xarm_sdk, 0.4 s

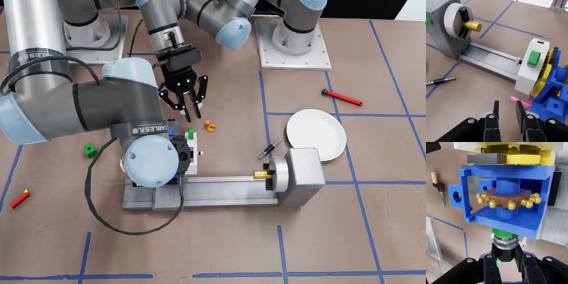R 535 -129 136, -47 -27 -84, 87 2 -49, 27. L 430 8 150, 62 32 -72, 45 -89 0, 25. Camera 869 17 792, -49 6 -87, 2 100 5
right.set_servo_cartesian([535.4, -128.9, 136.3, -149.6, 13.0, 99.0])
right.set_gripper_position(265)
left.set_servo_cartesian([429.5, 8.1, 150.0, -179.6, -44.2, 26.6])
left.set_gripper_position(240)

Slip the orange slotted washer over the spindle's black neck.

right.set_servo_cartesian([534.6, -126.8, 136.6, -149.7, 12.8, 98.9])
right.set_gripper_position(2)
left.set_servo_cartesian([408.0, 10.3, 125.5, -179.7, -44.1, 37.2])
left.set_gripper_position(236)
